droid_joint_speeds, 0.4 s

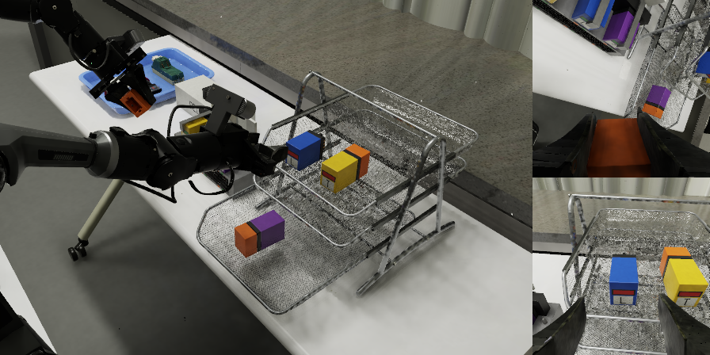R joints 11 84 -49 15 -16 -15, 443 -228 230, 95 9 -31, 11 -99 4, 57. L joints -27 95 -76 -28 42 -44, 355 36 217, 38 -53 -76, 39 -65 65, 36. Camera 4 -789 704, 49 63 -61, 79 -61 1

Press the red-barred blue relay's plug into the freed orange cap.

[0.00, -0.01, 0.00, 0.00, 0.00, -0.01, 0.43, -0.07, 0.02, 0.04, 0.02, -0.08, -0.06, 0.80]
